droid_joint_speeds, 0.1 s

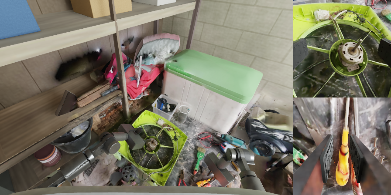R joints 110 -78 -89 -65 11 85 61, 378 -416 47, 0 0 -100, -92 -39 0, 20. L joints -102 -96 135 -77 -13 40 12, 576 9 213, 46 -62 -64, -80 -60 0, 94. Torso joints 200. Base. Camera 58 2 1023, 74 0 -67, 0 -100 1

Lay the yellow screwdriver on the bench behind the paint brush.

[0.00, 0.00, 0.00, 0.05, 0.00, -0.04, -0.01, 0.79, 0.00, 0.00, 0.00, 0.00, 0.00, 0.00, 0.00, 0.00, 0.000, 0.000, 0.000, 0.00]
